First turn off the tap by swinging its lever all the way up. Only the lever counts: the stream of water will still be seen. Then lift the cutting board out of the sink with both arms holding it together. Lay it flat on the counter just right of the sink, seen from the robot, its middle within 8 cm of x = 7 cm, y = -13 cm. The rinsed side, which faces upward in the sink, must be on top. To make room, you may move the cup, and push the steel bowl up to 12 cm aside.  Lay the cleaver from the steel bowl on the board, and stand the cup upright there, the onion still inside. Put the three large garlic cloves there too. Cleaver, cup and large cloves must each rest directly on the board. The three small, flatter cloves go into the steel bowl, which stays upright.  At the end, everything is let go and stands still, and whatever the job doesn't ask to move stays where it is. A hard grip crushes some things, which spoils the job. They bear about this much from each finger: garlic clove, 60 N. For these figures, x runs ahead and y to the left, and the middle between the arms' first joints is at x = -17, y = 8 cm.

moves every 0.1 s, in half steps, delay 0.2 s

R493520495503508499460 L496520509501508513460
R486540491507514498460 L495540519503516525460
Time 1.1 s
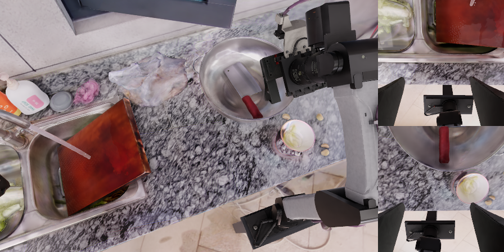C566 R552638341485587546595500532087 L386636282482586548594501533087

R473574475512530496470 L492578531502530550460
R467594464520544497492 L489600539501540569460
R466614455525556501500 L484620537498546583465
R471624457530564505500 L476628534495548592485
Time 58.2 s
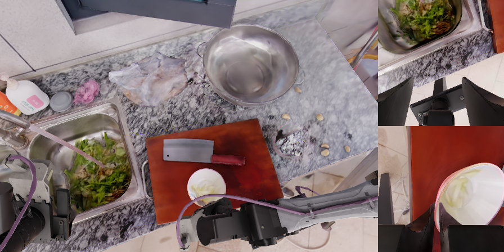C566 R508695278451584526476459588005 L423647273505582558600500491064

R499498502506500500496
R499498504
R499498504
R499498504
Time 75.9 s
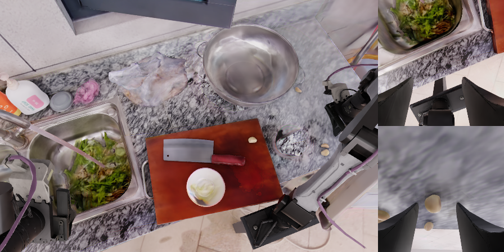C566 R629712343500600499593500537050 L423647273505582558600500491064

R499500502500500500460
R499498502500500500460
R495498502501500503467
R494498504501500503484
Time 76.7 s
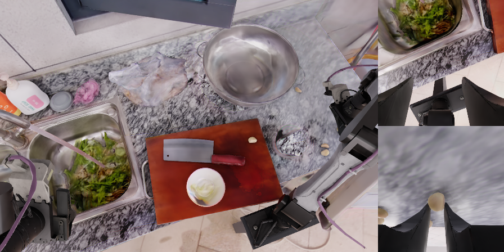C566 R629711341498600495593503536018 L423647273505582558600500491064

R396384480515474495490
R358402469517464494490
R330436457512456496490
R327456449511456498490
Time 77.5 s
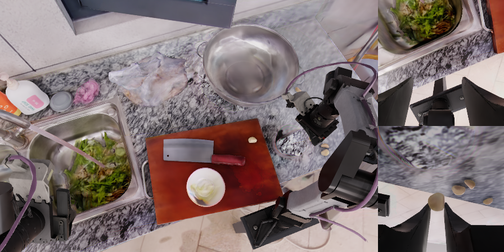C566 R589694325501600496572502570017 L423647273505582558600500491064

R346502439506414502490
R356508439505414504490
R394528451505442504490
R426546463504470506490
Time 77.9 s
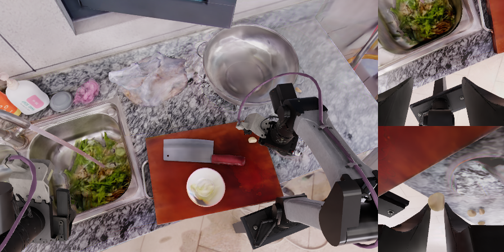C566 R562695316503600498528501596017 L423647273505582558600500491064

R462548477504492506490
R479540481
R489522485
R490510488
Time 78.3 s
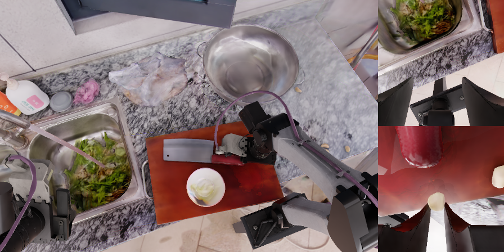C566 R554702313502600500515500599017 L423647273505582558600500491064

R488500491
R488500491
R488498491
R488498491
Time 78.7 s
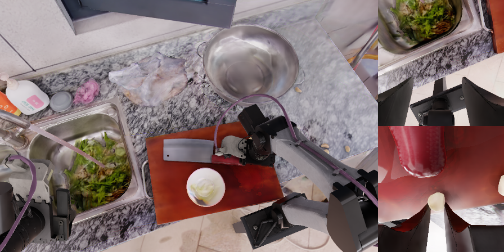C566 R555705312502600499515501599017 L423647273505582558600500491064

R491496495
R493496497
R496496500
hold
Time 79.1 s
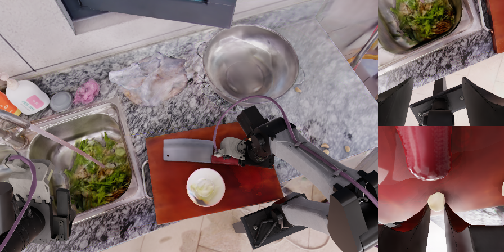C566 R554705311501600499515501599017 L423647273505582558600500491064

hold
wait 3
R500500500501500498534
R500498500501500498534
R502474501501500498526
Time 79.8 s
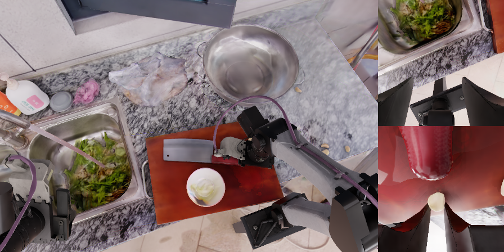C566 R553704311500600500515500599023 L423647273505582558600500491064

R506450502
R519440512504522501500
R530442529512544502500
R549456527512568502500
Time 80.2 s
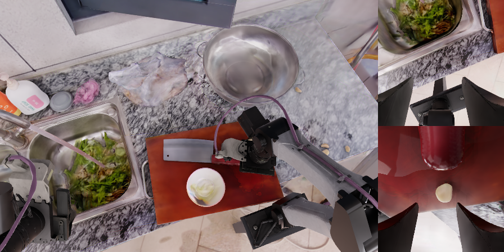C566 R554700310501600498517502599050 L423647273505582558600500491064

R560468523512582502500
R567472521510590502500
R569472522510592502500
R569474522510592502500
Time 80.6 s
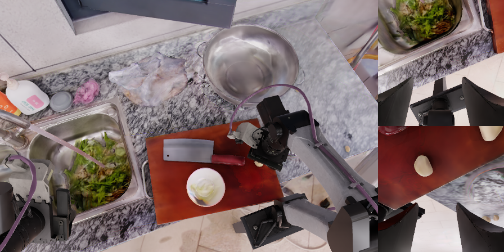C566 R563696312500600502554498584050 L423647273505582558600500491064

R569476520510592502500
R569480520508592501500
R571484521508592501500
R579486524508594501500
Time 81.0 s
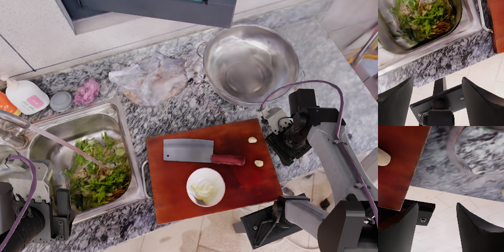C566 R575693314501600507588496548050 L423647273505582558600500491064

R584488526510594502500
R589490525511594500500
R591492524510592502500
R591494524510594502500
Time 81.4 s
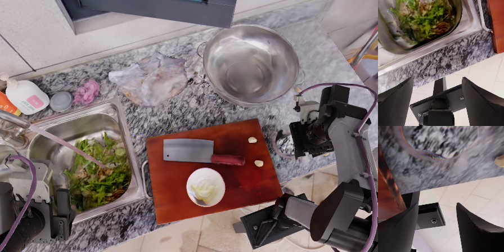C566 R588693316504599510600496500050 L423647273505582558600500491064

R591496524510594502500
R581502523510592502500
R573508522510592502500
R563536520506566500500
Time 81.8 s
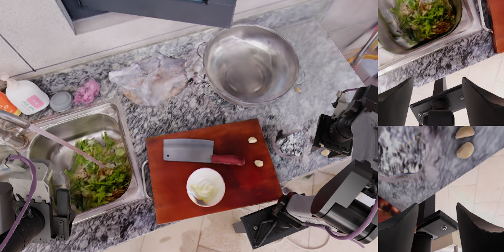C566 R601693319508599512588498453050 L423647273505582558600500491064

R559562520503540499500
R540574513497520501500
R520580497494512504500
R510570491492508505500
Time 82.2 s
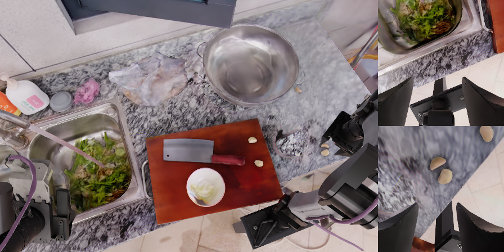C566 R610699324513598516574501433050 L423647273505582558600500491064

R509558488492506503500
R507538488492504503500
R505524487493504502500
R507514488495504502500
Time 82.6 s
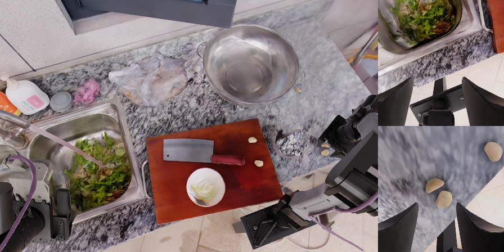C566 R611709325512598514573501431050 L423647273505582558600500491064

R507514488495504502500
R505512487495504502500
R505512487495504502500
R504510491
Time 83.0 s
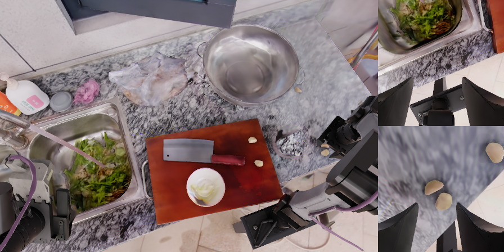C566 R611710325512598514572501431050 L423647273505582558600500491064

R503508493
R501504496
hold
hold
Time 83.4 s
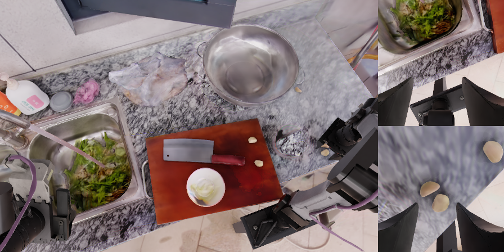C566 R611711323511599512571501430050 L423647273505582558600500491064

hold
R502500501498500499460
R502500501498500499460
R502500501501500498468
R502498501501500498481
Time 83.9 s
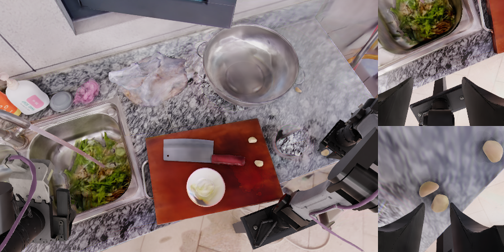C566 R611711323510599512571501430020 L423647273505582558600500491064

R502498501501500498481
R502498501501500498481
R499472497
R496446494
R465410497501486496490
R446380513509474493490
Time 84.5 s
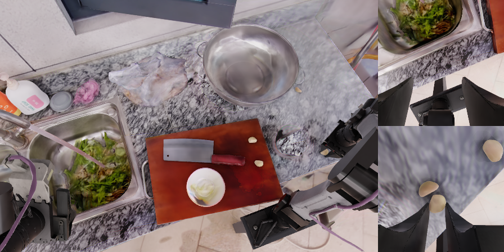C566 R609711320507599508571500430020 L423647273505582558600500491064

R402392533517448489490
R365422540516430491490
R335450533512418496490
R325470516504416501490
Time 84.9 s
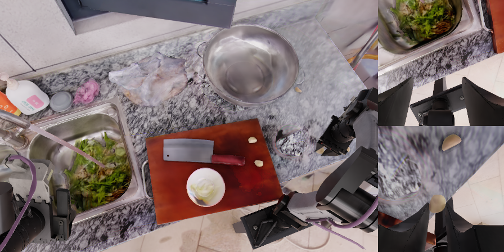C566 R595695323509599514585500447020 L423647273505582558600500491064

R322482511502420501490
R322486511502422501490
R324492508499426502490
R325496510499428502490
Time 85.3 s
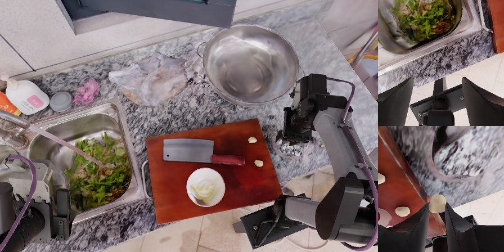C566 R564692327501599517600500495020 L423647273505582558600500491064

R330500519499428502490
R330500525503426503490
R367520522505446504490
R404540517505464504490
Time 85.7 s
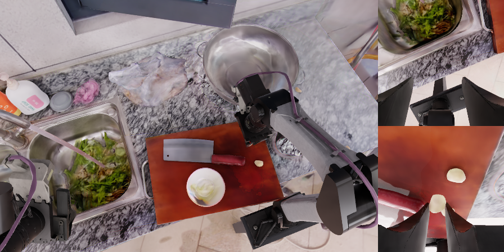C566 R536695328495599513593500537020 L423647273505582558600500491064

R450542507501482503490
R475538497499490502490
R493524491497492501490
R494514487496494499490
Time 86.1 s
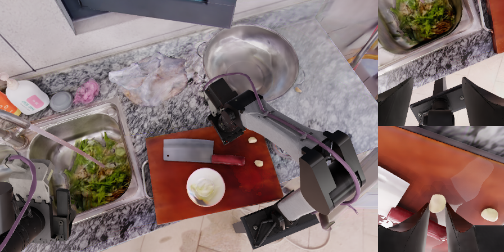C566 R525702331491598516587500548020 L423647273505582558600500491064

R493504491496494499490
R493502491497494501490
R492502493497494501490
R492500493497494501490
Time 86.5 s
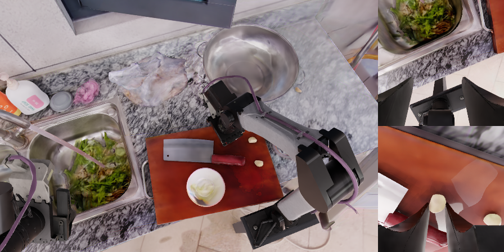C566 R525703331492599515587500549020 L423647273505582558600500491064

R492500493497494501490
R496500494
R497500497
hold
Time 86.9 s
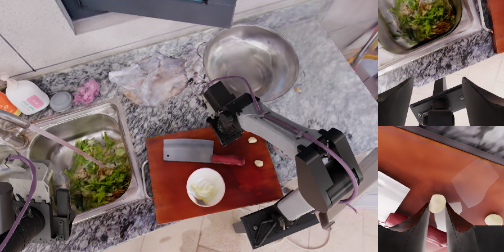C566 R525703330492599515587500550020 L423647273505582558600500491064

hold
hold
hold
hold
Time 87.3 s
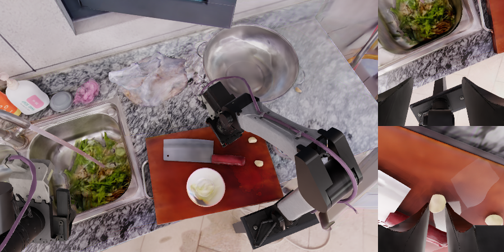C566 R525704330492599514586500551020 L423647273505582558600500491064

hold
R499498502502500501525
R499498502502500501525
R502472501502500501520
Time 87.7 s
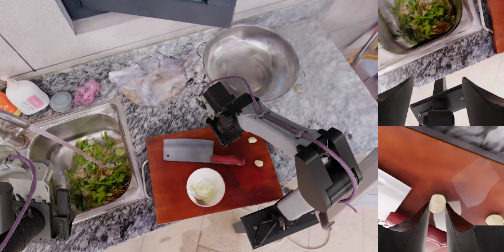C566 R524704330492599514586500551023 L423647273505582558600500491064

R504448501
R527430497502522505500
R549422500508546512500
R582428488507572515500
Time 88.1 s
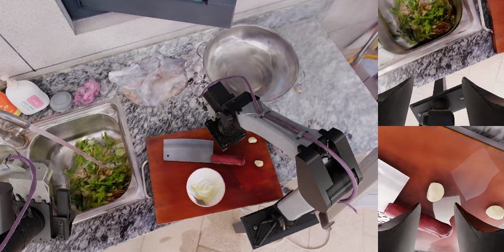C566 R526700327495599509586500551044 L423647273505582558600500491064

R604442480504590517500
R615462469496596516500
R615472467494598515500
R612476483494598515500
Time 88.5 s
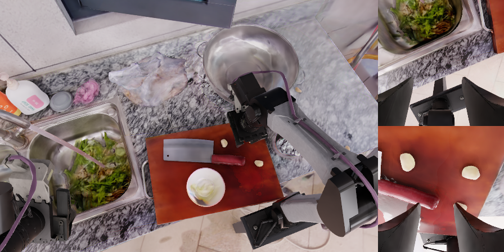C566 R540690325493599513598505520044 L423647273505582558600500491064

R609478495496596516500
R598486507495594518500
R586486516497592520500
R577484527497592520500
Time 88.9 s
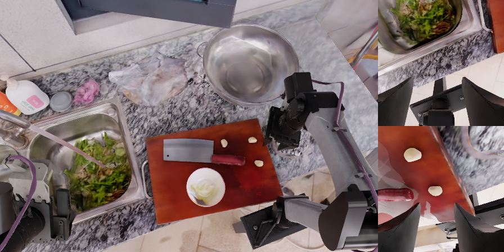C566 R560687322493599512594511467044 L423647273505582558600500491064

R577484540497594520500
R579486552497594520500
R581488557497596520500
R579490562497598520500
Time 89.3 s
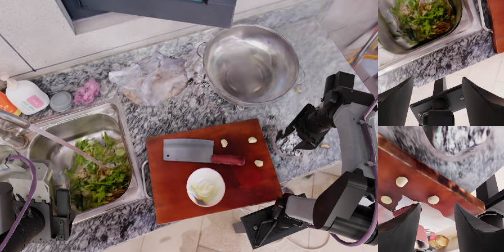C566 R576686326489599512562516423044 L423647273505582558600500491064

R576490563497600520500
R572492568497602520500
R570494569497602520500
R569500588494594521500
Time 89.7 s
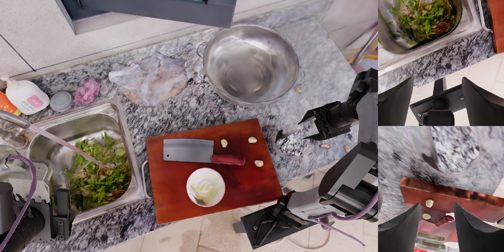C566 R587686334486598513524516404044 L423647273505582558600500491064

R576504610492588521500
R567516639492576521500
R555524654490568522500
R537534655489562524500
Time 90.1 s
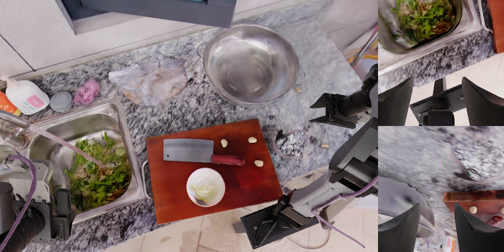C566 R598688352482597515476511404044 L423647273505582558600500491064

R522540656490558522500
R502558618494544517500
R494574583496532509500
R489572545498520506500
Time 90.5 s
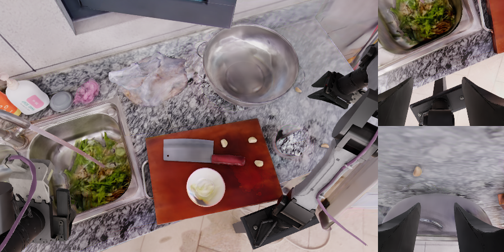C566 R603696374476596514454502411044 L423647273505582558600500491064

R489566528499514502500
R489558511497510503500
R487560499494508504500
R491546495494508504500
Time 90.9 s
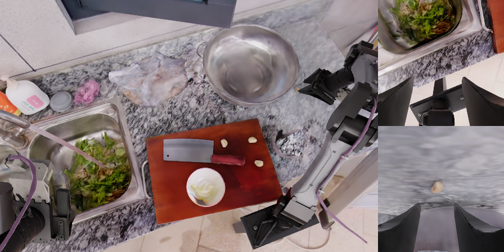C566 R601707383476595518447502415044 L423647273505582558600500491064

R494528493494506504500
R498516495495506502500
R499512497496504500500
R500514496496504500500
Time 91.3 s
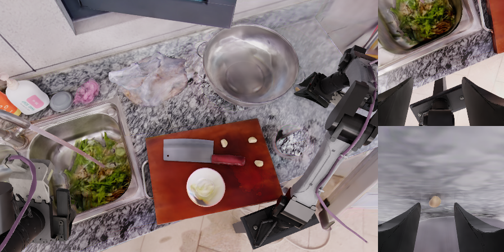C566 R600711383475595517446501416044 L423647273505582558600500491064

R500514496496504500500
R500512496496504500500
R501510496
R501508496
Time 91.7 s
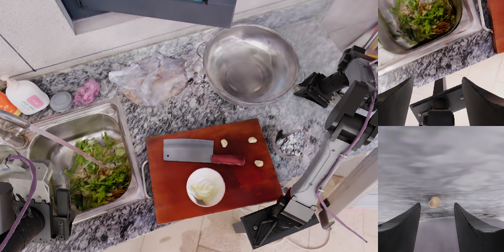C566 R599712383475595516445500416044 L423647273505582558600500491064

R501504498
hold
hold
hold
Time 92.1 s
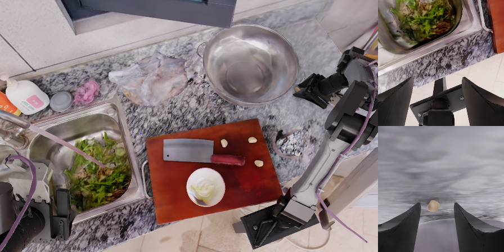C566 R599713383474595516444499417044 L423647273505582558600500491064

R500502500500500500460
R500502500500500500460
R501502498500500500477
R501502498500500500488
R507476494502500501488
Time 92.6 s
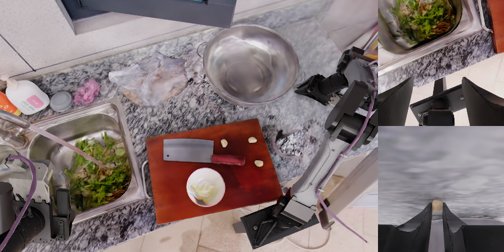C566 R599713383475595516444499417013 L423647273505582558600500491064

R514452490504500500488
R534400485507500498490
R554348482513500494490
R581302495524500488490
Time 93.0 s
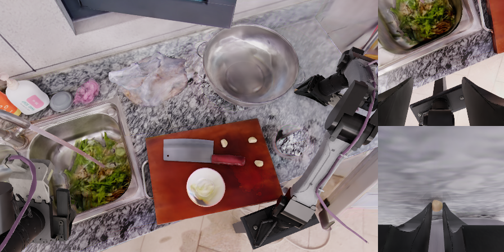C566 R598712380471595510445492417013 L423647273505582558600500491064

R595280493527498485490
R552308498535472475490
R509360505540446464490
R443418498530426460490
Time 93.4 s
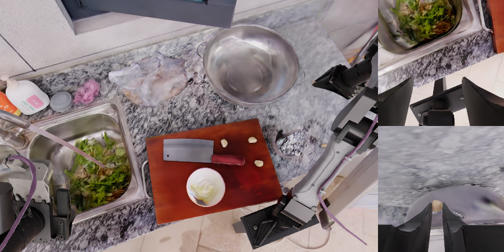C566 R607687378474595514444497418013 L423647273505582558600500491064

R402422499532416456490
R394422496532410455490
R407432490530410454490
R428452487527410452490
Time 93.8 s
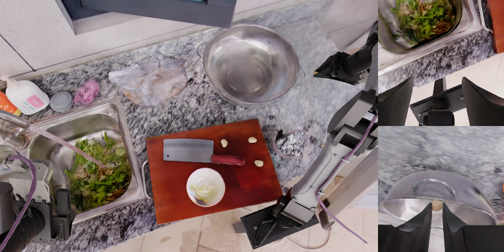C566 R596676380484596522482519404013 L423647273505582558600500491064

R435466486524410454490
R430468486526408454490
R428464487529408453490
R428464487529408453490
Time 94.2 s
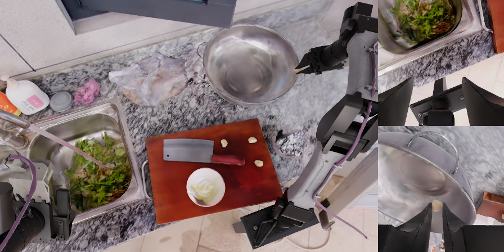C566 R582675381491595529530530410013 L423647273505582558600500491064

R431466489529408453490
R435474490529410453490
R435482490529410451490
R424500490530410449490
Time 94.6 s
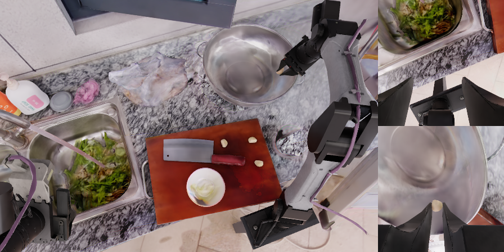C566 R567675381494592538573530439013 L423647273505582558600500491064

R414512491530412449490
R421530493530414449490
R438542500530418449490
R464552510521440461490
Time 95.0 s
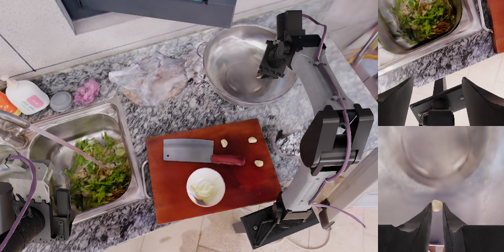C566 R550683382493587549597517484013 L423647273505582558600500491064

R480558520513462473490
R492566538508482484490
R499594542502490488490
R503590531497494492490
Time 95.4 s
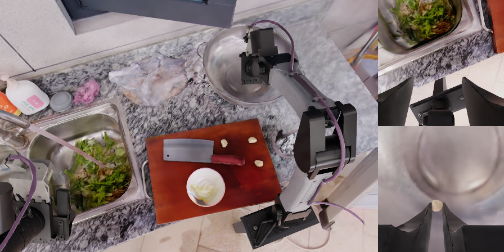C566 R543693386491582557599504510013 L423647273505582558600500491064

R503572525498496495490
R504530519
R504504512
R506492507
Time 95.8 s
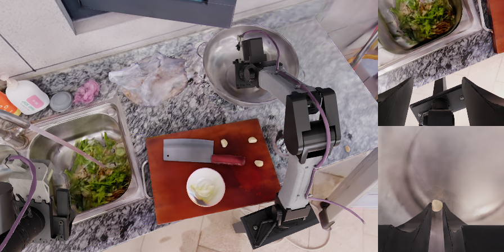C566 R542709391492583555599502511013 L423647273505582558600500491064

R505488508
R506488507
R506490507
R506490507
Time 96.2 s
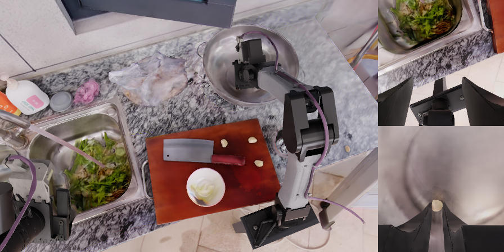C566 R542709391492583555599502511013 L423647273505582558600500491064

R504490506
R505490504
R502490505
R502490505
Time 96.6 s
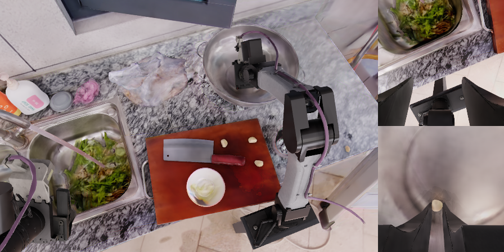C566 R543709391492583555599501513013 L423647273505582558600500491064

R500490504
R500492504
R499492504
R499492504
R499492504
R499492504
R499492504
R500492504
R500492504
R499492504
R499492504
R499492504
R499492502
R499494502
R499494502
R499496502
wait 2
